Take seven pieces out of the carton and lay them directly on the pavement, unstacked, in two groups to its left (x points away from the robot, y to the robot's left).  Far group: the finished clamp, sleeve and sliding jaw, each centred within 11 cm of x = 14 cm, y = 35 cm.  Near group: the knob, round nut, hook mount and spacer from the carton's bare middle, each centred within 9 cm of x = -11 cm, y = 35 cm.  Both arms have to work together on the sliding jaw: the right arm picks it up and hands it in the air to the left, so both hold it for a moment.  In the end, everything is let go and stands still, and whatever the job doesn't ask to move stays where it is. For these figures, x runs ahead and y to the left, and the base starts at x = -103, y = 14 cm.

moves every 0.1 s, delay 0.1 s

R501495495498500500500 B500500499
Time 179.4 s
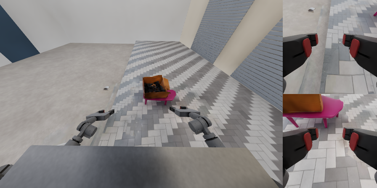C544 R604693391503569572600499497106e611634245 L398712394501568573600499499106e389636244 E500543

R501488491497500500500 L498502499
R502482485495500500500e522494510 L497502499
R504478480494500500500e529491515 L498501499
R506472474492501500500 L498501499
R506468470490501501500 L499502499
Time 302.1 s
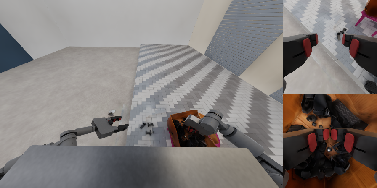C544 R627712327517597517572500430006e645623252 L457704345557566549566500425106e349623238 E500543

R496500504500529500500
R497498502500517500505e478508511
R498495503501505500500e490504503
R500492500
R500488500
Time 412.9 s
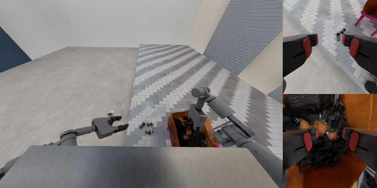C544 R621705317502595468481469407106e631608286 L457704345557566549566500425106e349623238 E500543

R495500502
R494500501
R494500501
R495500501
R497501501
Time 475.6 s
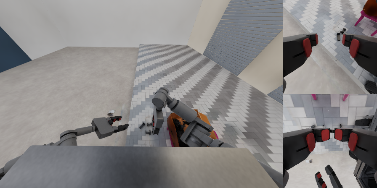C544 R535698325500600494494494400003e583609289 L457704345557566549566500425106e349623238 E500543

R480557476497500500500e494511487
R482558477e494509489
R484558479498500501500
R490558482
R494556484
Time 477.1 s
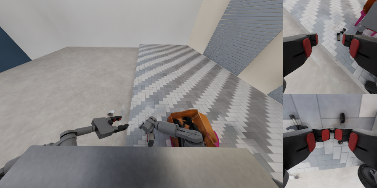C544 R525756309499599490494490401003e568612278 L457704345557566549566500425106e349623238 E500543

hold
hold
Re503504498
Re504505497
Re504505497
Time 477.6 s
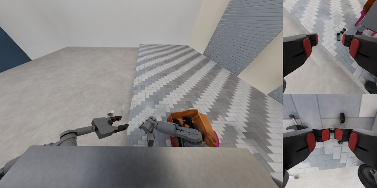C544 R525756309499599490494490401003e567611278 L457704345557566549566500425106e349623238 E500543

Re504505497
R501497497498500500500
R502494495497500500500
R503494492496500500500
R504496490496500500500
R504499489496500500500
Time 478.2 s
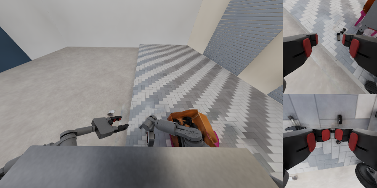C544 R526754307499599486494486401003e567610279 L457704345557566549566500425106e349623238 E500543

R504501489496500500500
R503502490496500500500
R502502492496500500500e496500506
R501501496e496500506
L500502500
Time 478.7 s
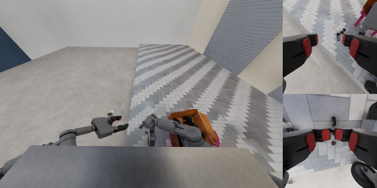C544 R527753302498598479494479402003e566608280 L457702345557566549566499425106e349623238 E500543

hold
hold
hold
hold
hold
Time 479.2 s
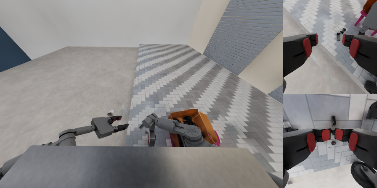C544 R525747305498598479495479402003e565603285 L456697348556566549566499425106e348618241 E500543

R498499501
R495497501
R491497501501500499500
R487498501502500499500
R485501500502500500500
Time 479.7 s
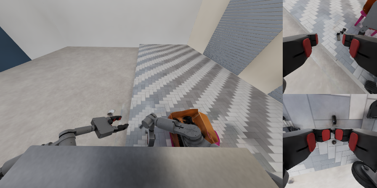C544 R524746306499598480495480402003e564602286 L456697348556566549566499425106e347618241 E500543

R485503500502500500500
R489505500
R494506501e498501503 L499502500e494500506
R497503500 Le495497504
R499502501 Le501501500
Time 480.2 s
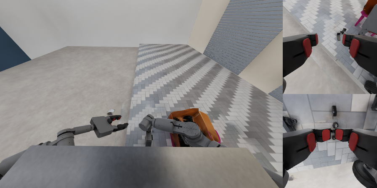C544 R517746305499599483495483402003e562600287 L454695348556566550567499426106e344617242 E500543

Le505504495
Le506504495
Le506504494
Le506504494
R500500500500500500532
R500500500500500500532
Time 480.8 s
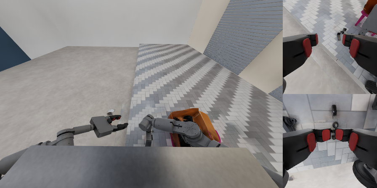C544 R516746305498599483495483402016e562600287 L454695348556566550567500425106e343615244 E500543

R500499500500500500508
hold
R500497500
R500496501500500500514
R501490501
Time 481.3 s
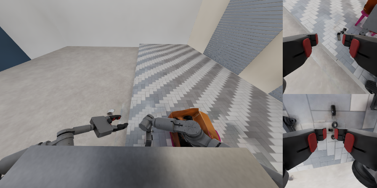C544 R516745305498598483495482402040e564598289 L454695348556566550567500425106e343615244 E500543

R501485500
R501477503500500500521
R501472506e522492516
R502465511501500500529e524493515
R505460517502500500540
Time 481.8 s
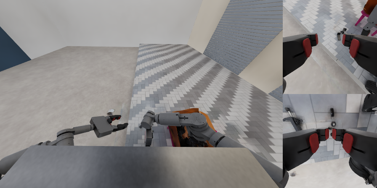C544 R516734306498598483495482402041e571593297 L454695348556566550567500425106e343615244 E500543

R504459519502500500529
R504460521502500500523e513490509
R503466517502500500524e511499504
R504473514501501499515
R503480510501500499513
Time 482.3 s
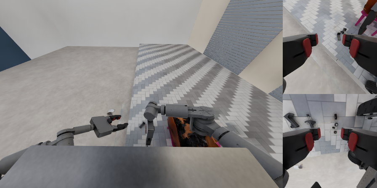C544 R518714315498599486495486401098e580588302 L454695348556566550567500425106e343615244 E500543

R501484508501500500509e503504499
R501492504e503508498
hold
hold
hold
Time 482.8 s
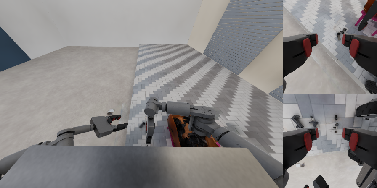C544 R519709318498599486495486401106e581587303 L454695348556566550567500425106e343615244 E500543

hold
hold
hold
hold
hold
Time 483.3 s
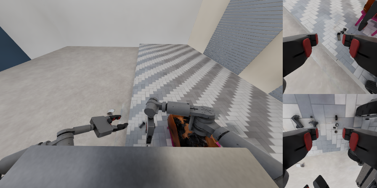C544 R519709318498599486495486401106e581587303 L454695348556566550567500425106e343615244 E500543

hold
hold
hold
hold
hold
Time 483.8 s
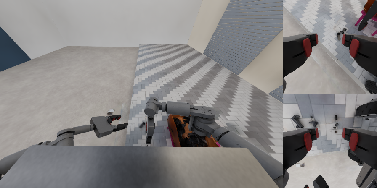C544 R519709318498599486495486401106e581587303 L454695348556566550567500425106e343615244 E500543

done
